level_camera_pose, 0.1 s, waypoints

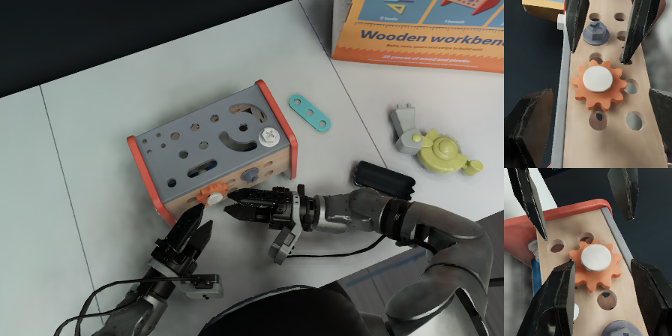R -31 617 133, -99 -14 8, 16 -94 29, 41. L -77 614 108, 53 10 84, 8 98 -16, 72. Camera 739, 0 95 30, 100 0 0
R492654283401486508516406529041 L481653277553510584508598484072

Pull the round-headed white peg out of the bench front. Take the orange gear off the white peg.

R492654283402485508517406530040 L481654277553510584509598483072
